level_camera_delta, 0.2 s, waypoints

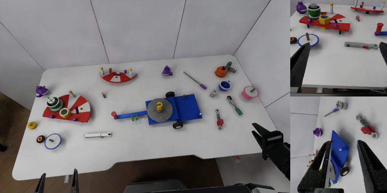R 392 516 168, -2 50 87, 35 81 -46, 34. L -277 548 19, -12 7 99, 99 -5 12, 95. Camera 688, 0 86 51, 100 0 0

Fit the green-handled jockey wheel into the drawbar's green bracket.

R511513530484518529499
